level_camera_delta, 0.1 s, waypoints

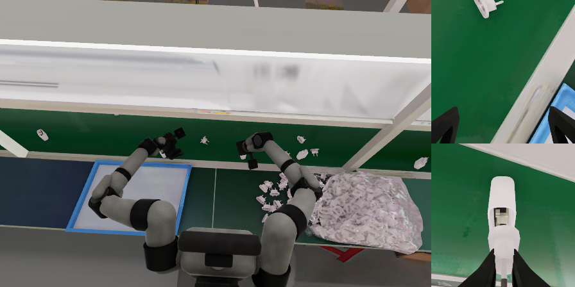R 144 1134 617, -10 93 36, -96 0 -27, 12. L -187 1118 611, 47 84 27, 49 1 -87, 74. Camera 1221, 0 87 50, 100 0 0

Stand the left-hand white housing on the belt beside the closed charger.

R501499506500498500492 L463502500500496499501
